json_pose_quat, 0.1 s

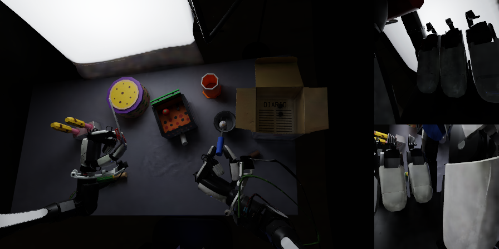R 392 -204 167, 85 -7 -53, -1 -99 13, 17, tips 40 92 66, 43 49 71, 22 73 5, 37 71 -9, 48 71 -25. L 421 95 215, 25 -78 57, 94 35 7, 17, tips 44 -92 69, 44 -48 71, 22 -72 11, 34 -72 -3, 47 -70 -18. Camera 312 -245 867, 22 19 -96, 0 -98 -20
{"right": {"position": [0.392, -0.204, 0.167], "rotation": [0.057, 0.874, 0.027, 0.482], "gripper": 0.017, "thumb": [0.040, 0.092, 0.066], "index": [0.043, 0.049, 0.071], "middle": [0.022, 0.073, 0.005], "ring": [0.037, 0.071, -0.009], "little": [0.048, 0.071, -0.025]}, "left": {"position": [0.421, 0.095, 0.215], "rotation": [0.736, 0.290, 0.362, -0.493], "gripper": 0.017, "thumb": [0.044, -0.092, 0.069], "index": [0.044, -0.048, 0.071], "middle": [0.022, -0.072, 0.011], "ring": [0.034, -0.072, -0.003], "little": [0.047, -0.070, -0.018]}}

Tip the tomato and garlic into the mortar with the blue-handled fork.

{"right": {"position": [0.398, -0.206, 0.169], "rotation": [0.053, 0.907, 0.027, 0.417], "gripper": 0.000}, "left": {"rotation": [0.736, 0.289, 0.362, -0.494], "gripper": 0.000}}
